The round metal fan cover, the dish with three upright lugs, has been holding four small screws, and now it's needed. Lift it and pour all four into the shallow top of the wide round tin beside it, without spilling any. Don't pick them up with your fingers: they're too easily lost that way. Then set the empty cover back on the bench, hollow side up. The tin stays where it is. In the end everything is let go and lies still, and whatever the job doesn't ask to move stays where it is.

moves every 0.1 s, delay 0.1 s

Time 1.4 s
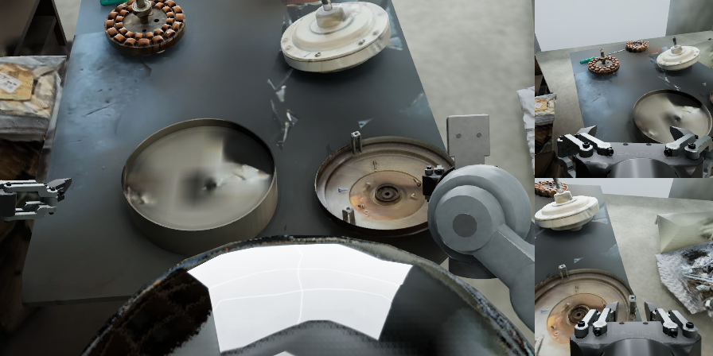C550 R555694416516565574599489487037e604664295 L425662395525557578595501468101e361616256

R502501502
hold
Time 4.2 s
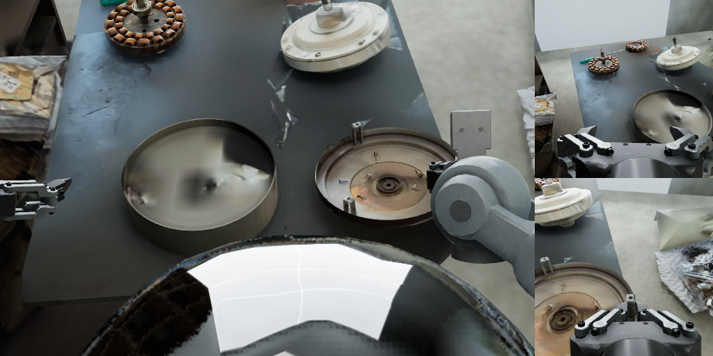C550 R557700423516566573599490487012e608651302 L425662395525557578595501468101e361616256

R500494502
R500495502
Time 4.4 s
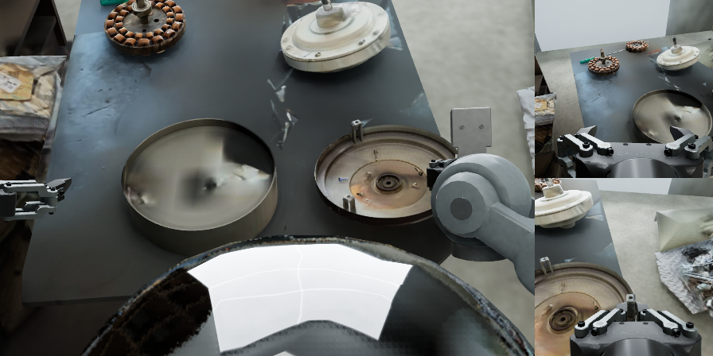C550 R557699423516566573599490487012e609650302 L425662395525557578595501468101e361616256

R500495502
R500495502
R500495502
R500495502
R500497501
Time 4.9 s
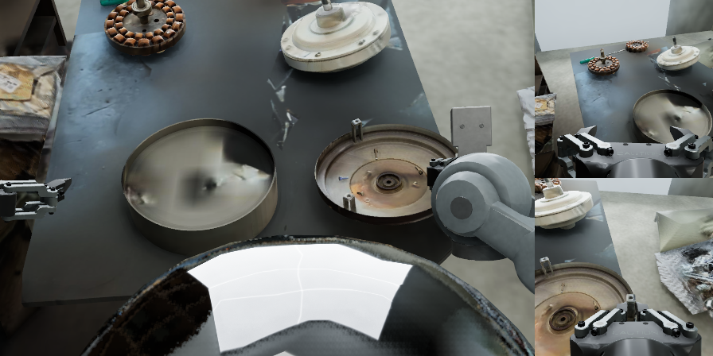C550 R557699423516566574599490487012e609650302 L425662395525557578595501468101e361616256

R500498501
hold
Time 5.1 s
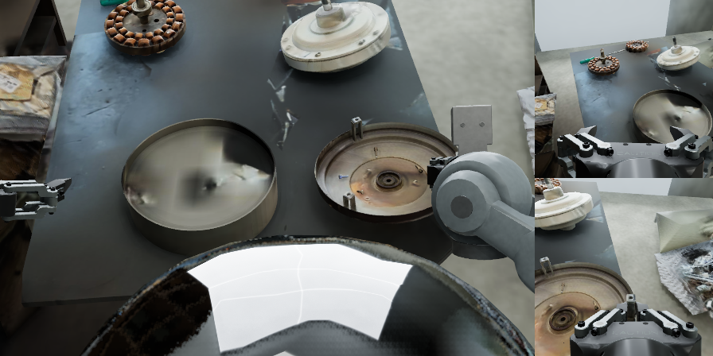C550 R557698424516566574599490487012e609650302 L425662395525557578595501468101e361616256

hold
R498492502501499499490
R497485503501498498490
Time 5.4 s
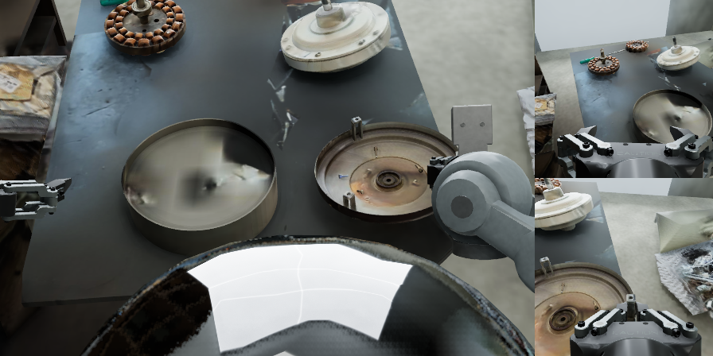C550 R557698424516565574599490487012e609650302 L425662395525557578595501468101e361616256

R488470509502493494490
R481461514503489491490e500470517
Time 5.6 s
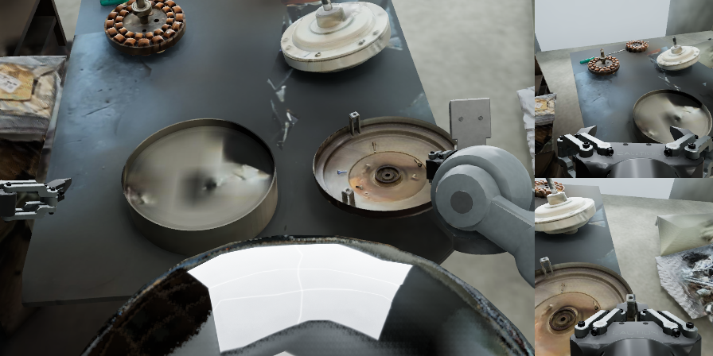C550 R556694425516564575599488490012e609648303 L425662395525557578595501468101e361616256

R469460519505487489490e495466523
R464465521506485488490
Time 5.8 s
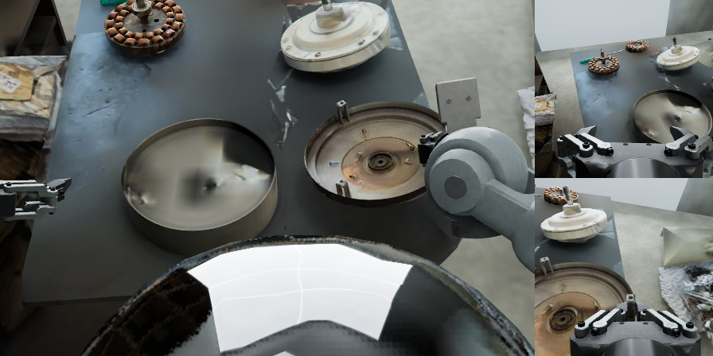C550 R552686428514561578598481498012e608643307 L425662395525557578595501468101e361616256

R458474522505485488490
R456478522505487488490
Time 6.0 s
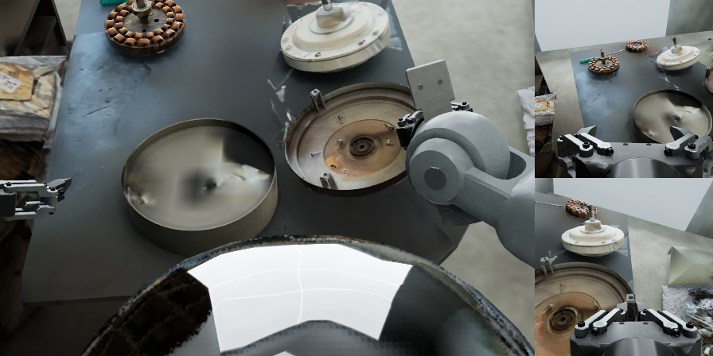C550 R541678433509556583595471510012e605637312 L425662395525557578595501468101e361616256

R452482522505489490490e476475527
R451486520505490492490e474473526
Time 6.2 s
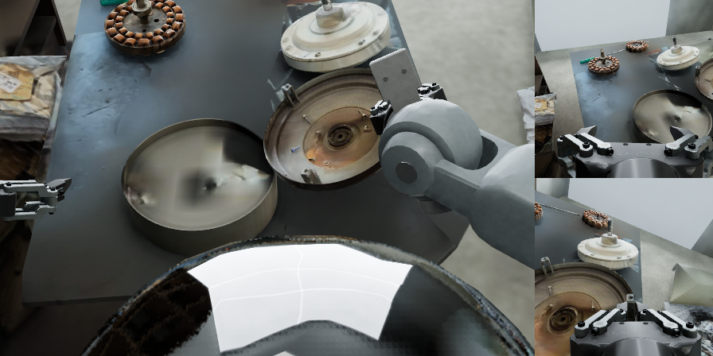C550 R533675436506553585593465515012e601635316 L425662395525557578595501468101e361616256

R457484523505488490490
R461484525505486488490
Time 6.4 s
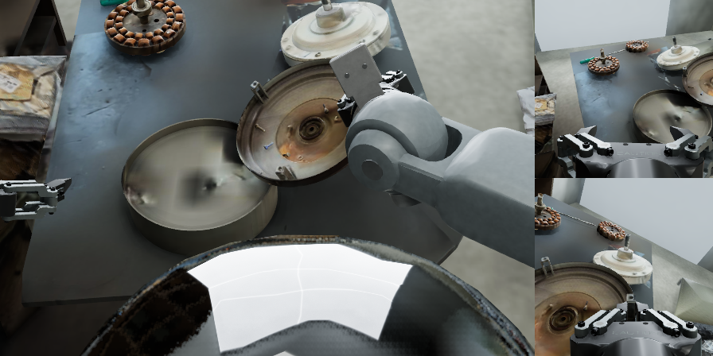C550 R523672440501550587589460522012e596629321 L425662395525557578595501468101e361616256

R470484524505486487490
R474484522506486487490e482463513
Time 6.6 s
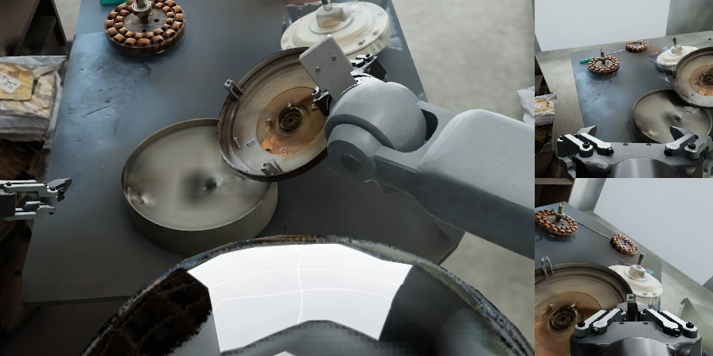C550 R514669444495546588582451530012e591624324 L425662395525557578595501468101e361616256

R476484519506487488490e483461511
R476482517507487487490
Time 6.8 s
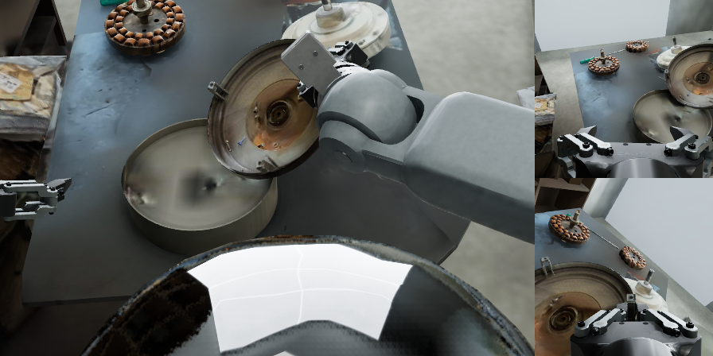C550 R508666448489544589574444536012e588618327 L425662395525557578595501468101e361616256

R476484514508487487490
R475486511508486488490
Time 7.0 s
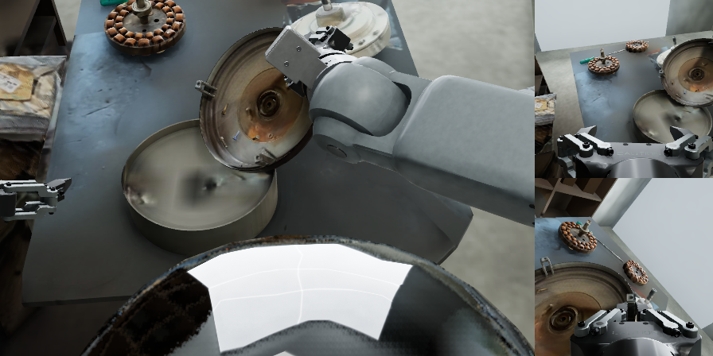C550 R502662451484540590565435540012e585612328 L425662395525557578595501468101e361616256

R475487507509486488490e486478504
R475486505510487488490e487480504
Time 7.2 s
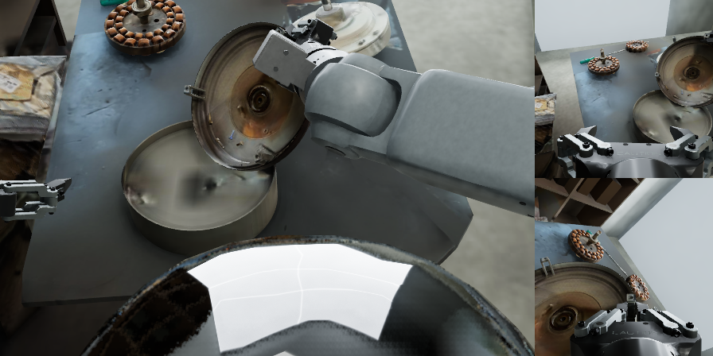C550 R494659452475535590552426543012e582608329 L425662395525557578595501468101e361616256

R475487501510487489490
R474488499510487490490
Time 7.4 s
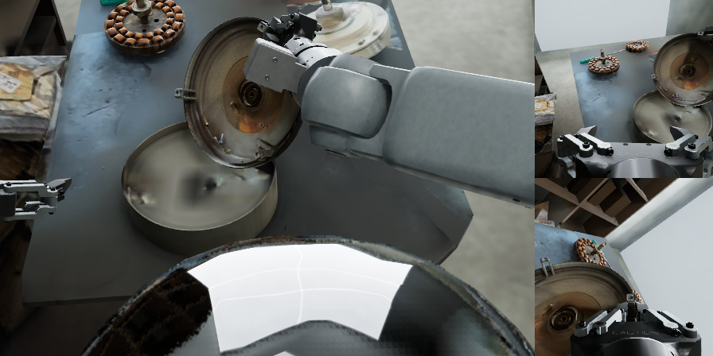C550 R490657452470532590544421542012e580605330 L425662395525557578595501468101e361616256

R476490496511488490490
R475491493512488490490
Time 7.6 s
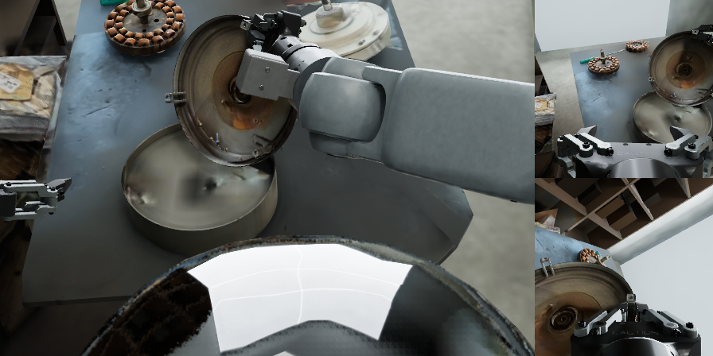C550 R484655451463527589535415540012e578603330 L425662395525557578595501468101e361616256

R477492488513488490490
R477493485513488491490e501502500
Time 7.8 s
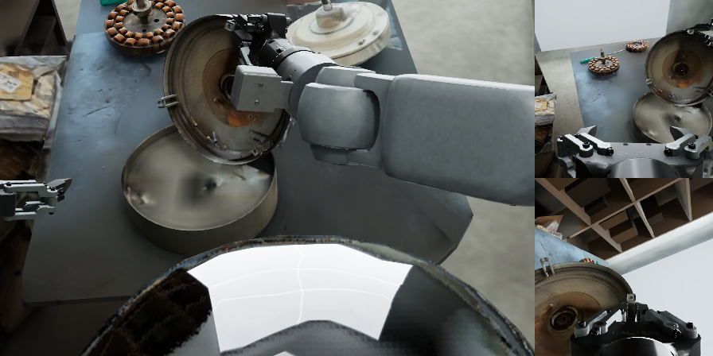C550 R479653449457522588525410535012e577602330 L425662395525557578595501468101e361616256

R479494483513488492490e503505500
R481497481513489493490
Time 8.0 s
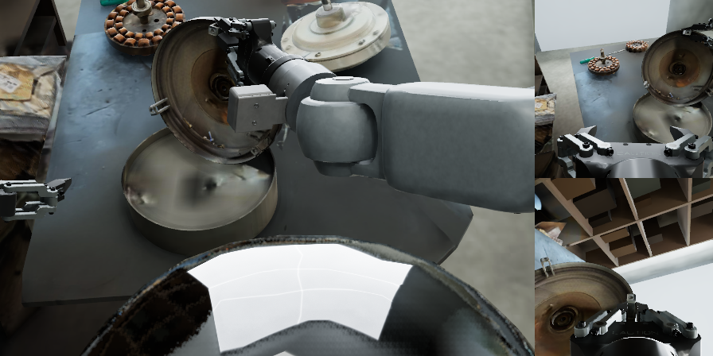C550 R473651445450516585516405527012e577601330 L425662395525557578595501468101e361616256

R485499479514490493490
R485500477515489494490
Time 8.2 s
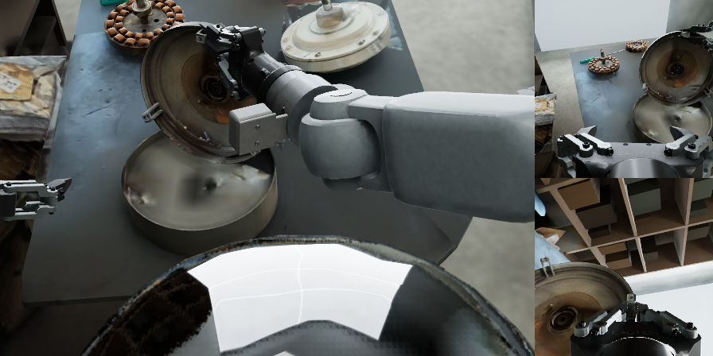C550 R470650441443511582509402519012e578602330 L425662395525557578595501468101e361616256

R487500475516489494490e506509499
R491502475516490494490e508512499
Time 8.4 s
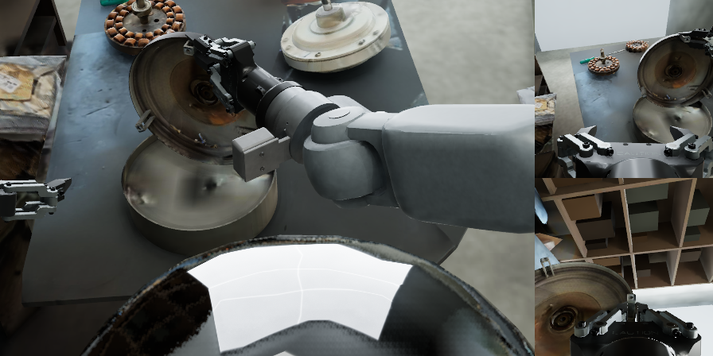C550 R466649435436504577503400508012e578602330 L425662395525557578595501468101e361616256

R494505473515491496490
R494506471516491497490
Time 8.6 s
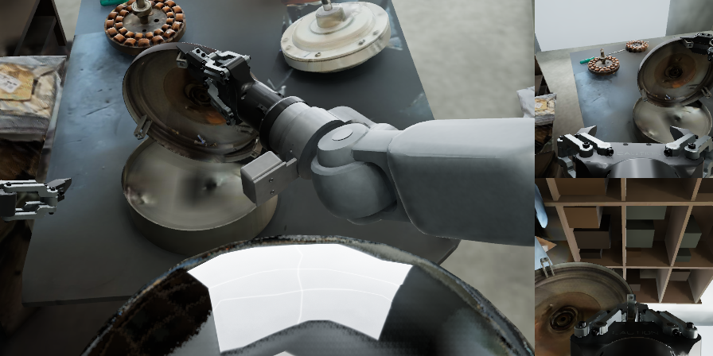C550 R464649430431497572499400496012e579604330 L425662395525557578595501468101e361616256

R497509470516492497490
R499510470517493497490
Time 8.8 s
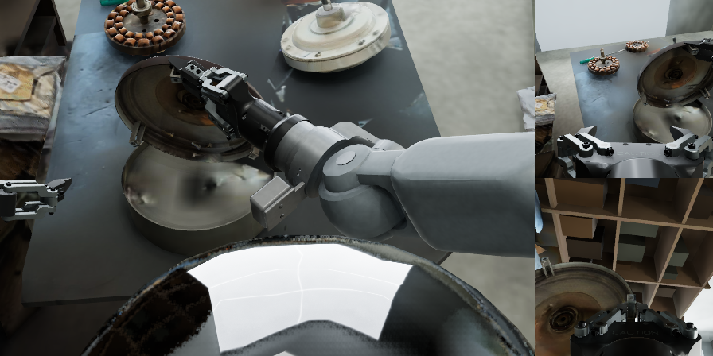C550 R462650423426490566498401484012e580606330 L425662395525557578595501468101e361616256

R501511471518493497490e506520499
R502513471518493498490e506524499
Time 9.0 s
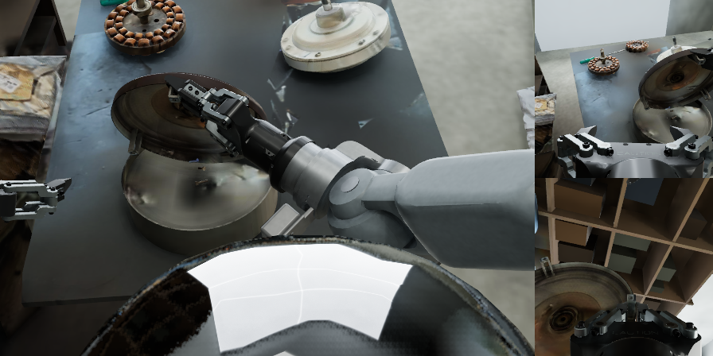C550 R461651416421484560498404471012e580609330 L425662395525557578595501468101e361616256

R506513473518495499490
R506513473519495499490
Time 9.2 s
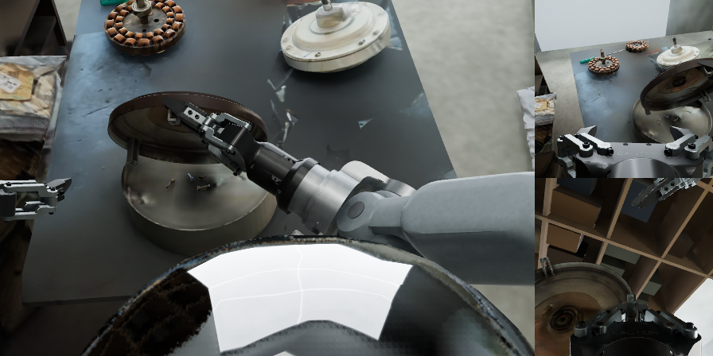C550 R461654409418477553499409458012e581613330 L425662395525557578595501468101e361616256

R505515476517496499490
R505515479514496499490
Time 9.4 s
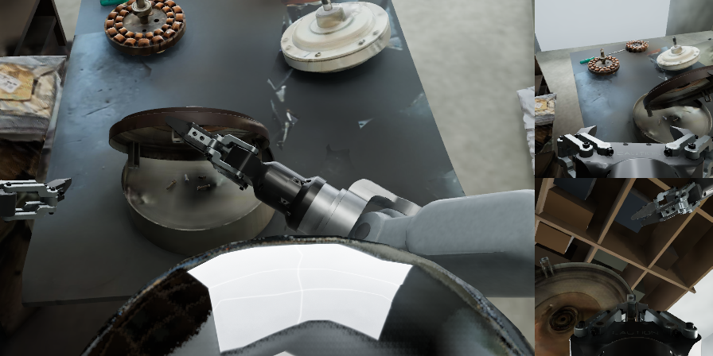C550 R462656404416471546500416446012e581616330 L425662395525557578595501468101e361616256

R503510486510497500490e502519498
R503507493507499500490e504516497
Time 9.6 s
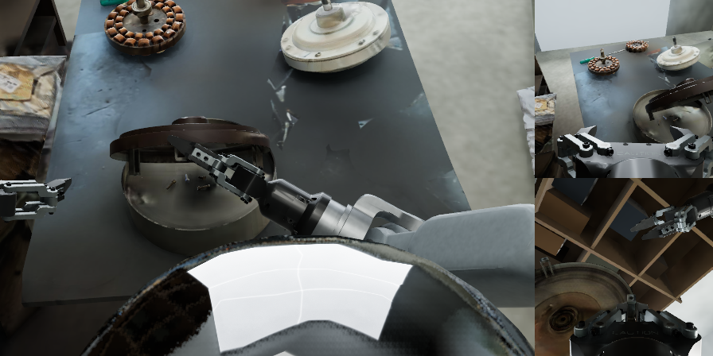C550 R463658399414468540502421439012e581620330 L425662395525557578595501468101e361616256

R504503500503501500490
R504500502
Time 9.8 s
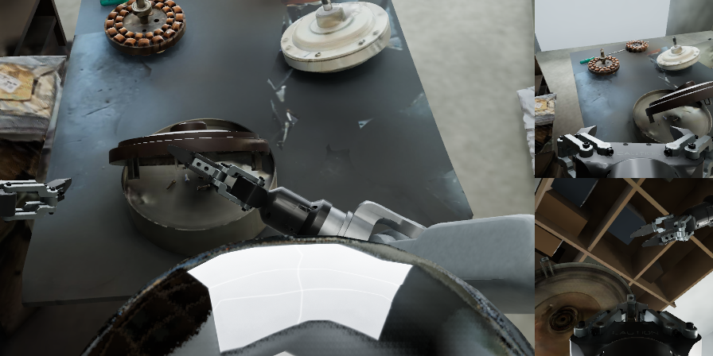C550 R463660398414466538502423437012e581622329 L425662395525557578595501468101e361616256

R502499501
R501498501
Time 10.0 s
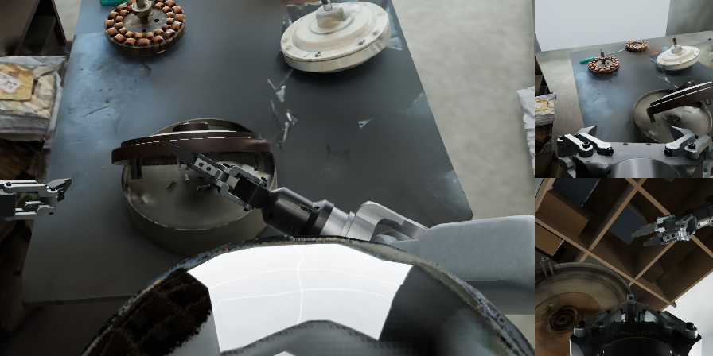C550 R463660398414467538502423437012e582623329 L425662395525557578595501468101e361616256

R501499501
R501499501
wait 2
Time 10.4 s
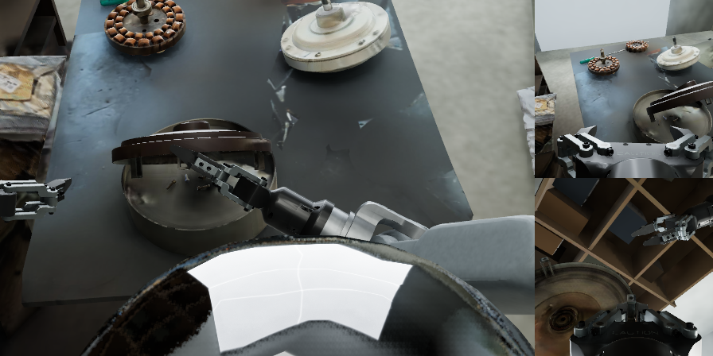C550 R463660398414466539502423436012e582622329 L425662395525557578595501468101e361616256

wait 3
R499497506496501501490
R498494512492503501490
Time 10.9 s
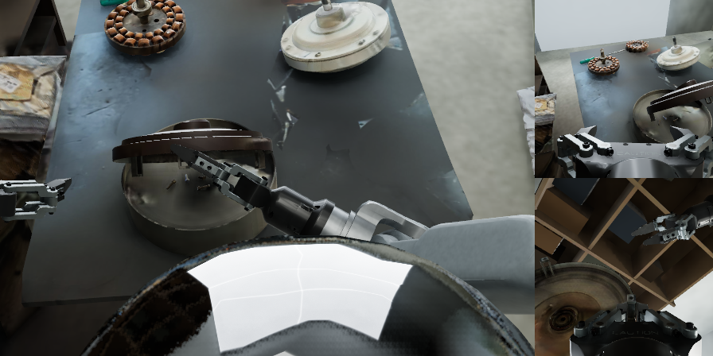C550 R464660399414466539501423437012e582622329 L425662395525557578595501468101e361616256

R497486526483505501490
R497480538476507501490
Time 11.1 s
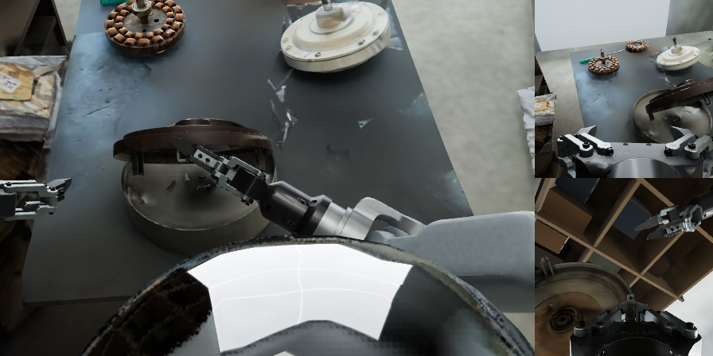C550 R463659403416470545500417444012e582620329 L425662395525557578595501468101e361616256

R498476544475510503490
R499478544474511504490e506488498
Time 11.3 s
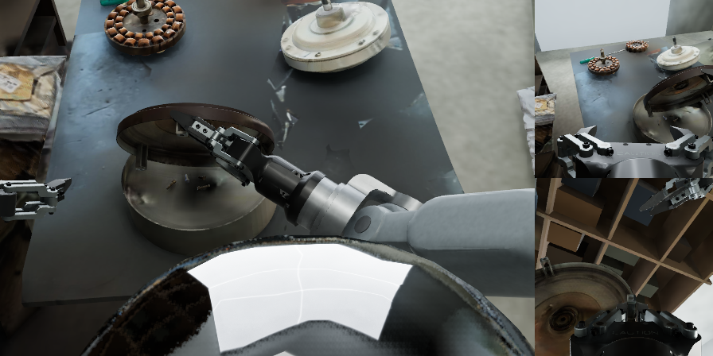C550 R463656412420479556497408461012e583616329 L425662395525557578595501468101e361616256

R503485543474511505490e505495498
R509485545475513507490
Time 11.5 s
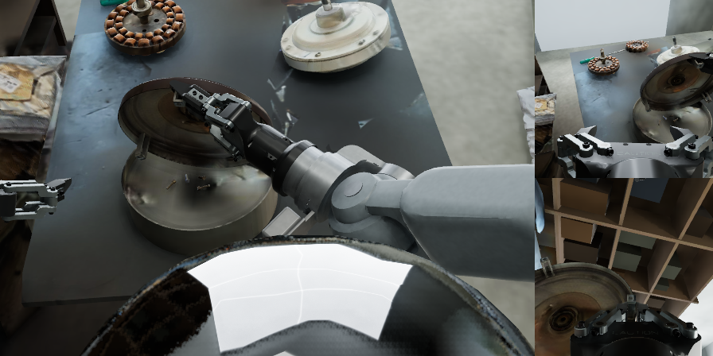C550 R463654421425490566496402480012e584614329 L425662395525557578595501468101e361616256

R515489544476515508490
R517491542477516509490
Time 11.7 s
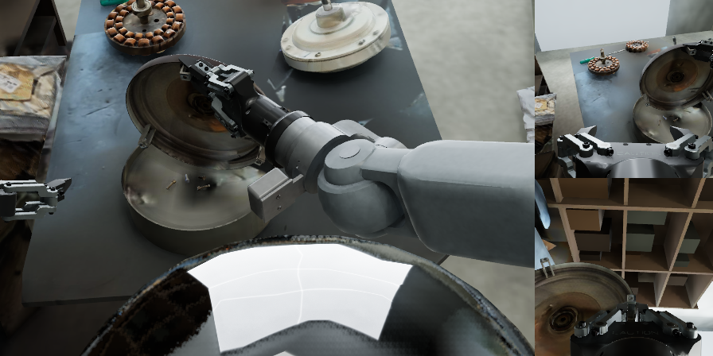C550 R466652431433500574500400500012e584613329 L425662395525557578595501468101e361616256

R522496538478517510490
R527499535479517511490e497510501
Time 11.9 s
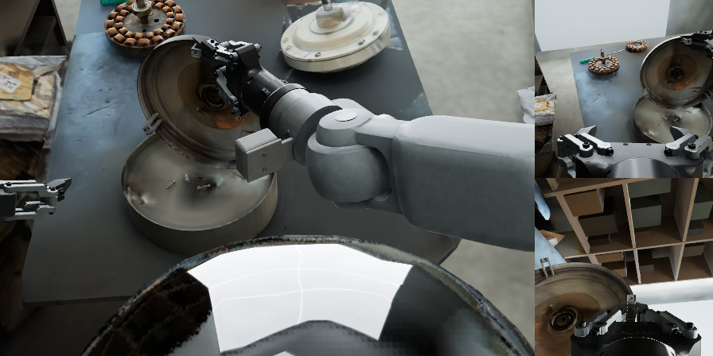C550 R470652439443510581507402517012e583612329 L425662395525557578595501468101e361616256

R533504529481518513490e500516500
R537509524481519515490
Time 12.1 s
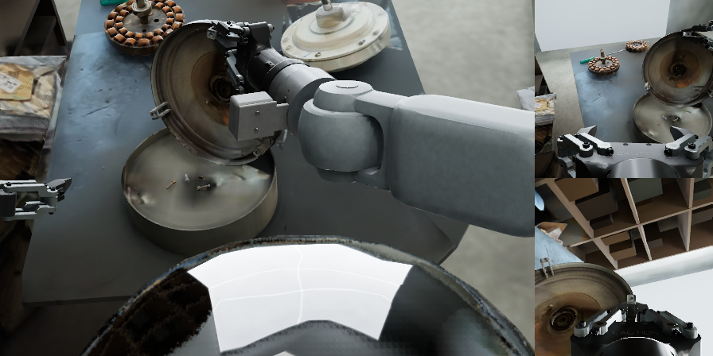C550 R476652446453518586518406530012e582614329 L425662395525557578595501468101e361616256

R539514515482520515490
R541513510484520515490
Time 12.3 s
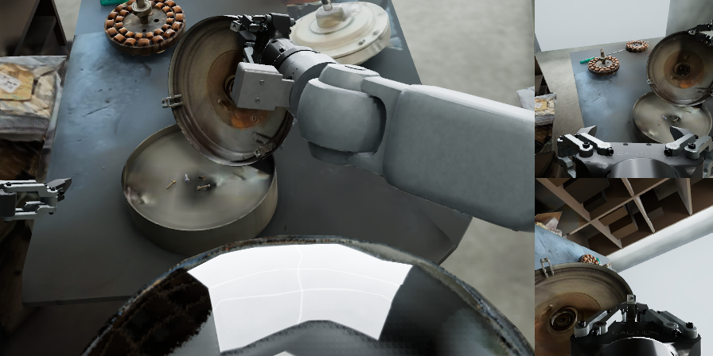C550 R484655451464527589533414539012e582617329 L425662395525557578595501468101e361616256

R542517501486520517490
R544518496488521518490
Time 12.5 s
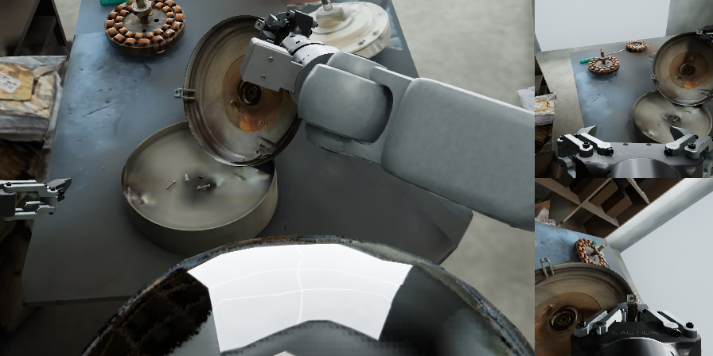C550 R493658453474534591548423542012e583621329 L425662395525557578595501468101e361616256

R542522486489521518490e513523490
R539522479490521519490e515512491
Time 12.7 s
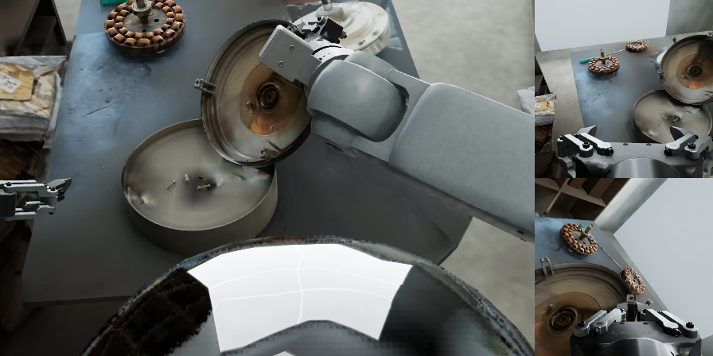C550 R503662452485539591564434539012e586626327 L425662395525557578595501468101e361616256

R541522473491521518490
R544521469493521517490
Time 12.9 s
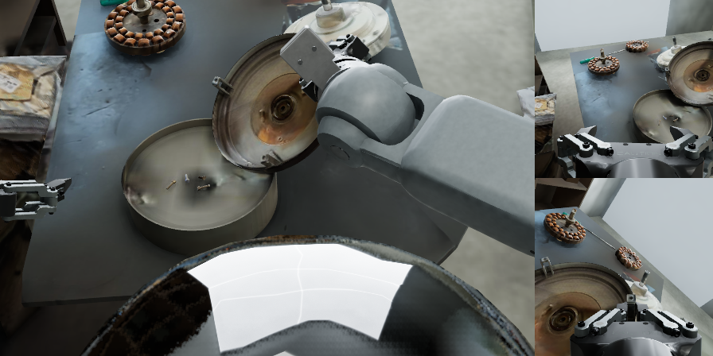C550 R515667446497546589581449529012e590631324 L425662395525557578595501468101e361616256

R549521469494517515490
R552519471495513512490e536506474
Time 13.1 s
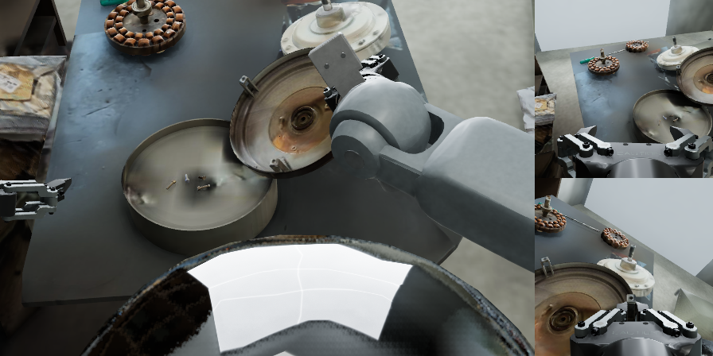C550 R523671442503549587588457521012e594634321 L425662395525557578595501468101e361616256

R556519473495514512490e535499474
R553522474494515513490
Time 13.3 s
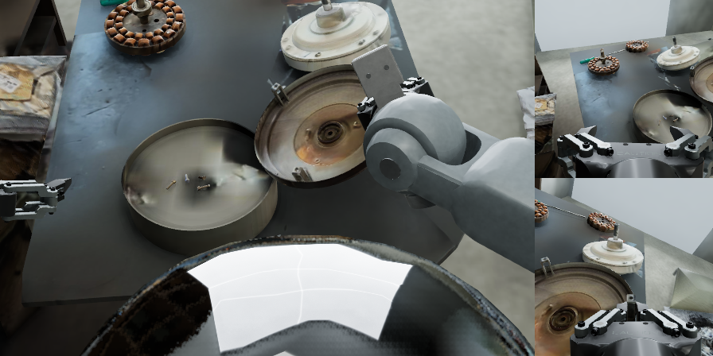C550 R536676436508554584593465513012e601636316 L425662395525557578595501468101e361616256

R544535473494516515490
R539544473494517516490
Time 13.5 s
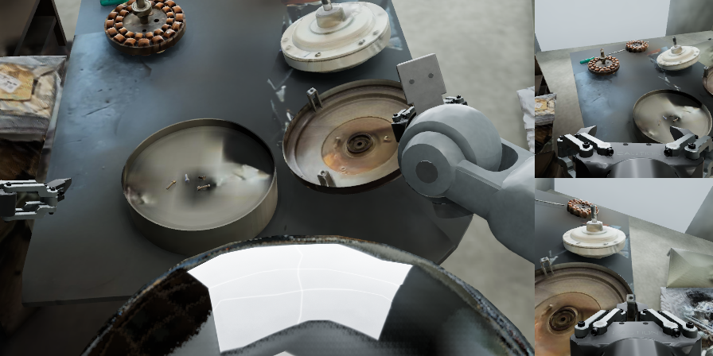C550 R547681431512558580597475504012e606638311 L425662395525557578595501468101e361616256

R524552479496512512490e510513483
R515553487498508508490e504513489
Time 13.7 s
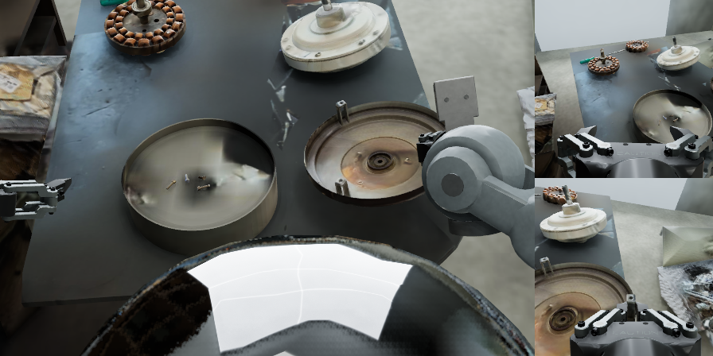C550 R554691426515563576599485493012e609641306 L425662395525557578595501468101e361616256

R506541493498504504490
R503527496
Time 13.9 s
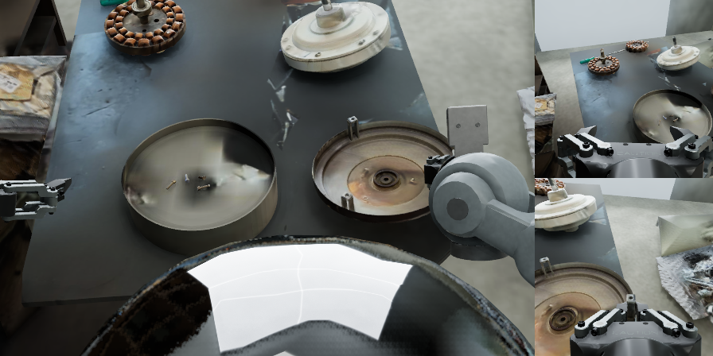C550 R557701424516565574599489488012e610644304 L425662395525557578595501468101e361616256

R498510501
R496506501
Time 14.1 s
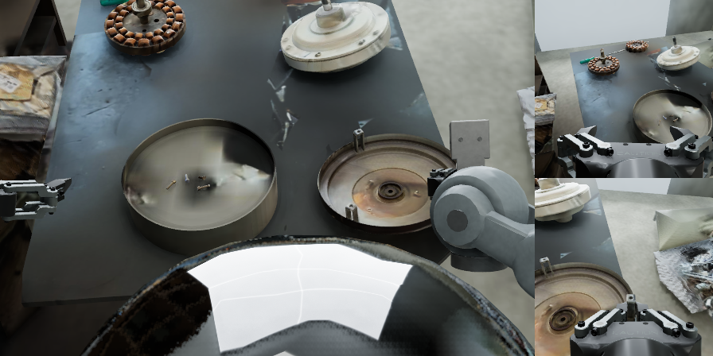C550 R558705424517566573599489487012e610645304 L425662395525557578595501468101e361616256

R497502501
R497501501
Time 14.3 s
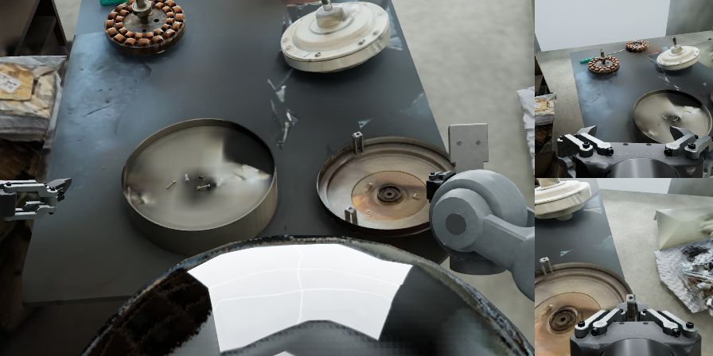C550 R558706424517566573599489487012e610645304 L425662395525557578595501468101e361616256

R497501500
R497500500
R497500500
R497500500
R498500500
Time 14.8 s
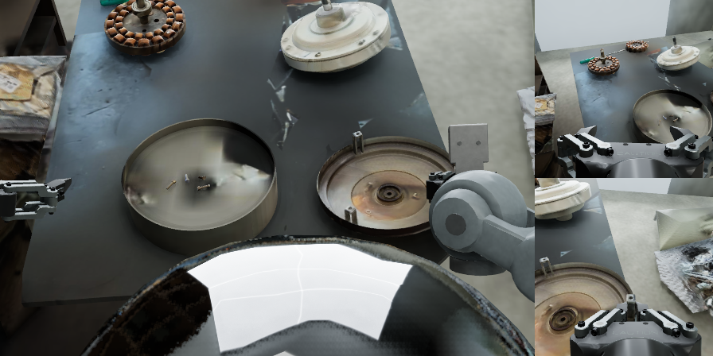C550 R558706424517566574599489487012e610646304 L425662395525557578595501468101e361616256

hold
hold
